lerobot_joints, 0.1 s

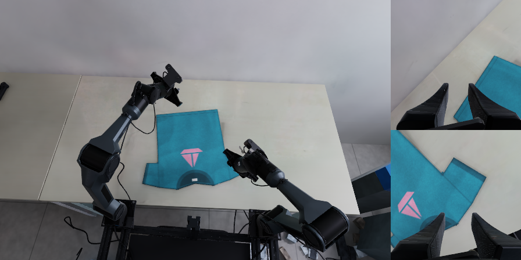R joints 36 71 -39 -1 48 75, 196 -167 134, 24 14 -96, -59 -77 -26, 38. L joints -21 105 -92 -5 37 32, 475 105 271, 67 -30 -68, -64 -70 -32, 31. Camera -127 -18 1044, 47 3 -88, 7 -100 1
{"right_j1.pos": 36.2, "right_j2.pos": 71.2, "right_j3.pos": -39.4, "right_j4.pos": -1.4, "right_j5.pos": 48.0, "right_j6.pos": 75.3, "right_grip.pos": 38, "left_j1.pos": -20.8, "left_j2.pos": 104.9, "left_j3.pos": -91.7, "left_j4.pos": -4.7, "left_j5.pos": 36.8, "left_j6.pos": 31.5, "left_grip.pos": 31}

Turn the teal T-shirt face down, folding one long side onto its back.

{"right_j1.pos": 37.7, "right_j2.pos": 75.6, "right_j3.pos": -41.5, "right_j4.pos": -1.4, "right_j5.pos": 50.0, "right_j6.pos": 79.8, "right_grip.pos": 38, "left_j1.pos": -22.3, "left_j2.pos": 111.4, "left_j3.pos": -97.3, "left_j4.pos": -6.2, "left_j5.pos": 38.0, "left_j6.pos": 34.4, "left_grip.pos": 30}
